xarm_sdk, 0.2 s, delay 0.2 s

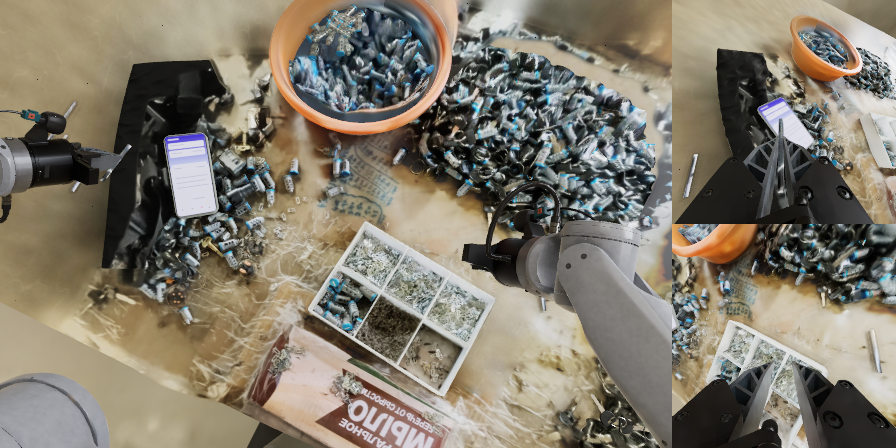R 435 -122 147, 12 33 -94, 31 -91 -28, 19. L 326 472 151, 60 -28 -75, -7 -95 30, 5. Camera 161 -11 953, 27 13 -95, 44 -90 0
right.set_servo_cartesian([435.1, -121.6, 146.8, -163.3, -12.2, 15.2])
right.set_gripper_position(211)
left.set_servo_cartesian([326.2, 471.9, 150.9, 158.1, -35.8, 9.3])
left.set_gripper_position(55)

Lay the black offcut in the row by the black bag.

right.set_servo_cartesian([475.0, -212.0, 99.7, -175.1, -8.6, 24.2])
right.set_gripper_position(221)
left.set_servo_cartesian([308.9, 580.7, 133.0, 176.4, -37.6, 2.6])
left.set_gripper_position(0)
